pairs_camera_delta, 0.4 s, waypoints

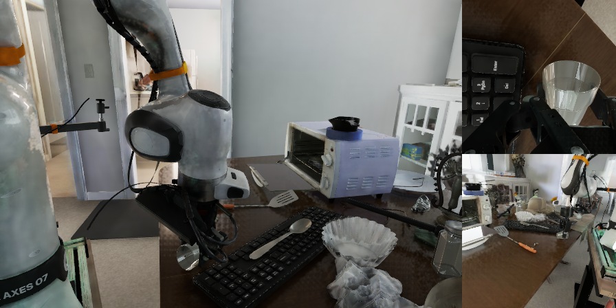R -80 215 593, -14 89 44, -78 -37 50, 49. Camera 394, 1 -96 -28

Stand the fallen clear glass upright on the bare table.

position x=+4 y=-21 z=-1 grip=-40
